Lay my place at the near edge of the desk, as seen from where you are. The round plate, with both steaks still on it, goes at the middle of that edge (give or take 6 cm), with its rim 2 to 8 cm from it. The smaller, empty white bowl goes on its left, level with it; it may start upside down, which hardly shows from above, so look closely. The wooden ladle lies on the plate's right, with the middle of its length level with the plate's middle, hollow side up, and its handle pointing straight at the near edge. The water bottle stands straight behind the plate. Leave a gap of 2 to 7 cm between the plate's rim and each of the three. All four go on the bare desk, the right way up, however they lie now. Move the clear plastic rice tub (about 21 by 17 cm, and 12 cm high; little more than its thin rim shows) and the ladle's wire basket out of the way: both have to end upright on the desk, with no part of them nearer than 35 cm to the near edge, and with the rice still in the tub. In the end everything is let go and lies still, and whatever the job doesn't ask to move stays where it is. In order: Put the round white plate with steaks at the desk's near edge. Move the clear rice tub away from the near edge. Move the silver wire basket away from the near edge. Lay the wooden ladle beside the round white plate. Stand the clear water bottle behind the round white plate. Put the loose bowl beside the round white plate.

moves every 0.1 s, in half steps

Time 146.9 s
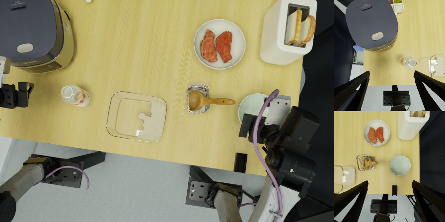C585 R569694261506589546599500486090 L392692288508587549599501483090

R503512520499506504460 L520504490499506502460
R504524538500514507460 L541508478499512502460
R511540560498526513472 L560514465498524503480
R518548573500536517492 L566514457499530504500
R525552578500544520500 L568516455500536507500
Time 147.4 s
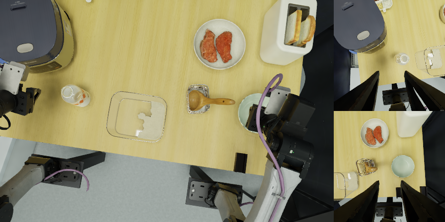C585 R570700269504591542597507475043 L403695284514588545595501468050

R527552577502548521500 L568520455498538509500
R523552577502548521500 L566526457498540509500
R520554577502548521500 L565526459500540510500
R514558575502550521500 L564526460500542510500
R510558574503550520500 L564522463503542510500
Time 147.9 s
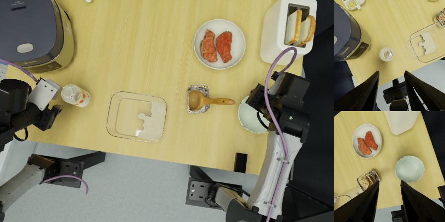C585 R574712282503593537584518449043 L418701274521591536581504442050

R504558572503550520500 L565522466504542508500
R499560572502550521500 L567524467504542508500
R492564568502550521500 L567524467504540505500
R486564569502552521500 L567524470504540505500
R477562565502552521500 L569528471502542507500
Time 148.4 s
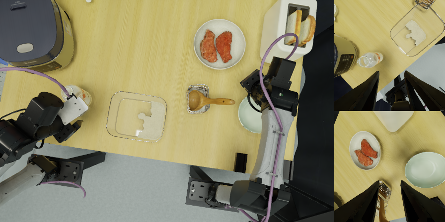C585 R572725294500594535563527427043 L432707265526593527560506420050

R473564564500552520500 L570530472502542507500
R467564558499552522500 L573534472501542508500
R464564556499552522500 L571534471501542506500
R461560553500554520500 L573532472501542506500
R456558552500554520500 L571534471501544506500
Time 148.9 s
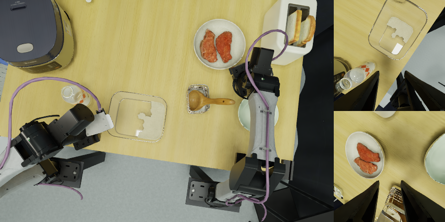C585 R564738303497595532535531412043 L446714258527595518535508407050

R456556547501550518500 L575534469499544504500
R459556542500546517500 L577536467499546504500
R473546533502534511500 L575536466499546504500
R485538524500526507500 L572534466498544503500
R494526515500516503500 L555520476497534500500
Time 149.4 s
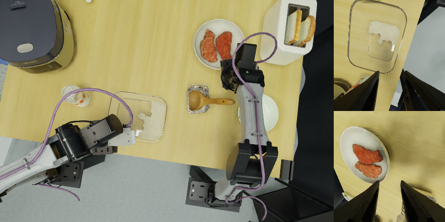C585 R556746309495594532513533406043 L459723251523597508507507400050

R498518509500510500500 L550512482500528497500
R499514504 L546506484501526496500
R499514502 L546504484501524496500
R500516500 L542504486498522496500
R501516498 L534500491498516496500
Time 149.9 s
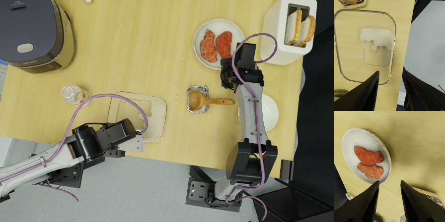C585 R556746310495594534510534406043 L465727248522597504493506400050

R500516497 L530498493499512494500
R500516497 L526498492499510494500
R500516497 L526500492499510494500
R500516497 L526504492498510496500
R500516497 L526506492498510496500
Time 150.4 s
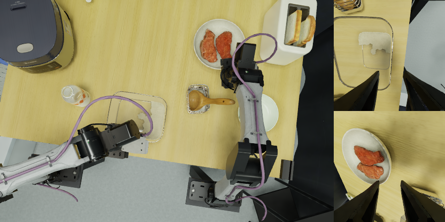C585 R556746310495594534509534406043 L468729247523597503489506401050

R500516497 L523506492498508496500
R500516497 L519500494498506496500
R500516497 L514498495498506496500
R500514497 L511496496
R501510498 L511496496
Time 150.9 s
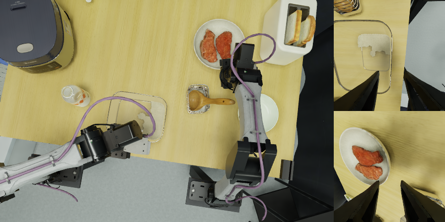C585 R556748310496594533510533406043 L469730246523597503487506401050

R503506500 L511496496
L511496496
L511496496
L511496496
L509496494
L510496497
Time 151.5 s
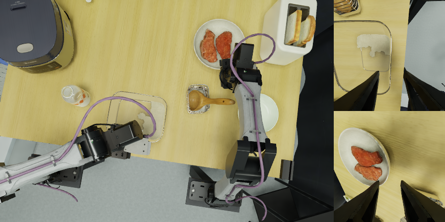C585 R556748310496595532510533406043 L470730246523597502487505401050

L507494498
L506494499
L506494499
L506494499
L506494499
L506494499
L504496501
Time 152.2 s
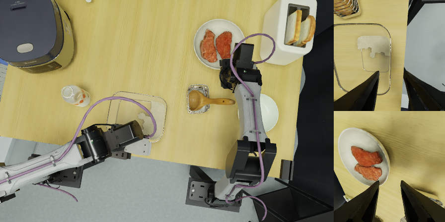C585 R556748310496595532510533406043 L471729246524597502486505401050

hold
hold
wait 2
L509520504500502500500
L517540510500504500500
L523566509
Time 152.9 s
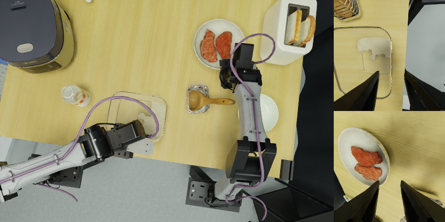C585 R556748310496595532510533406043 L473732247525597502484506401050

L518584506
L512580501
L513566502
L515548503
L512540501
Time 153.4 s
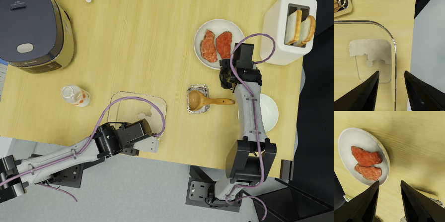C585 R556748310496595532510533406043 L476744248525597501484505401050

R502516514500500500493 L504530498500500500460
R504534528500500500493 L497522498500500503460
R504554535 L492516497500500503469
R502558544 L491514498500498503489
R501542543507500500500 L489514502
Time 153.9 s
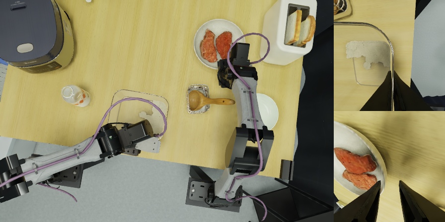C585 R556760312496596528510528404037 L478745247526597501483506402002

R501530543510500500500 L488514499
R502514538511500498500 L492512501502498501500
R500506537511500498500 L495508504
R500498530510500500463 L503480510506498495499
R498494523507500500463 L511452516510498490499
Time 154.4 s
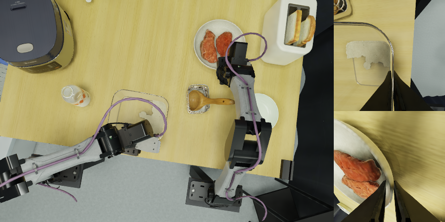C585 R557764317496594533510533406014 L478745247526597501483505402002

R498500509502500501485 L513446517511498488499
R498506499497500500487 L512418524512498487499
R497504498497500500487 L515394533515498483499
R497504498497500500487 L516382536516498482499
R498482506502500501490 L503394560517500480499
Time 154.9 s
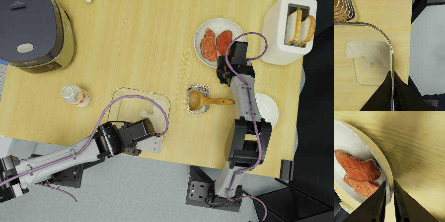C585 R557764318496594534510534407014 L479737248527596500482505402002

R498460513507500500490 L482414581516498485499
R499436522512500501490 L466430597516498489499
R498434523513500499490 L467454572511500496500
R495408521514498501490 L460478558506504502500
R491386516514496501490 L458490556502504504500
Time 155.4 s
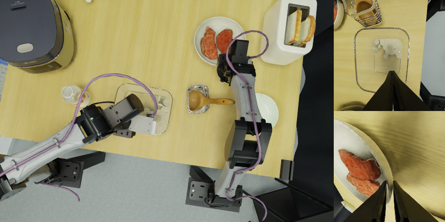C585 R557761319496594535510535407012 L476727265533594509485514402000

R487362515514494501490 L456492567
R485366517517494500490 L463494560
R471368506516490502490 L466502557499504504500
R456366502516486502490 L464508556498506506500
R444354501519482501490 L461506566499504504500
